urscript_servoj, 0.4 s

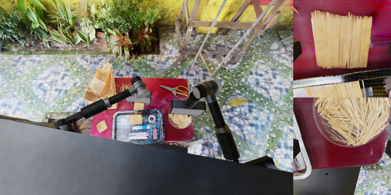R joints 113 -92 -119 -91 10 111 25, 401 -133 132, 1 0 -100, 10 -99 1, 82. L joints -98 -97 143 -82 -2 92 -56, 463 121 35, 1 0 -100, 5 -100 0, 82. Torso joints 479. Base. Head 10 66. Camera 145 14 880, 40 7 -91, 17 -98 0
servoj([1.9667, -1.5996, -2.0736, -1.5883, 0.1681, 1.9441, 0.4379]) # right
rq_move(1) # right
servoj([-1.7163, -1.6849, 2.4878, -1.4324, -0.0399, 1.6112, -0.9766]) # left
rq_move(0) # left
set_torso([0.479])
set_base([0.000, 0.000, 0.0000])
set_head([0.1757, 1.1515])

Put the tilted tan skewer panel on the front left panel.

servoj([-1.7128, -1.6851, 2.4877, -1.3858, -0.0369, 1.5667, -0.9733]) # left
set_base([0.000, 0.000, 0.0001])
